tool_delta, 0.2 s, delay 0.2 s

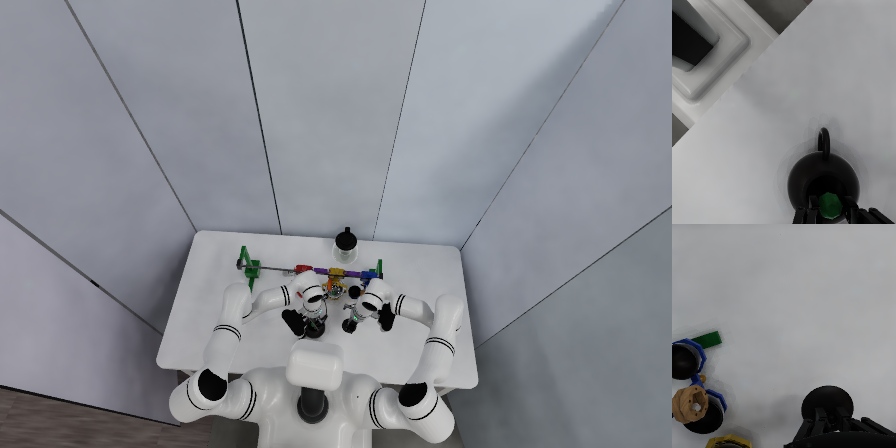R 85 1308 410, -16 99 6, -34 0 -94, 12. L -45 1329 420, 0 100 0, -64 0 76, 22. Camera 1409, 2 84 54, 100 -3 0

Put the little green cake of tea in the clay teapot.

R500500500500500500488 L500500510499501501478
